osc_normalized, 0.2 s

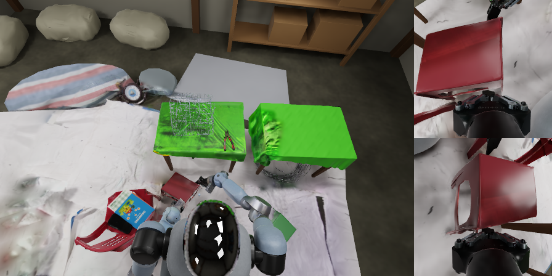R 428 113 216, 13 60 -79, 43 68 59, 0. L 267 214 217, 40 0 -92, -52 -83 -22, 0. Camera -4 18 1773, 47 2 -88, 7 -100 1

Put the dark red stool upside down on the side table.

[-0.003, -0.005, 0.000, -0.003, -0.002, 0.004, 1.00, 0.000, 0.003, 0.001, 0.000, 0.000, 0.000, 1.00]
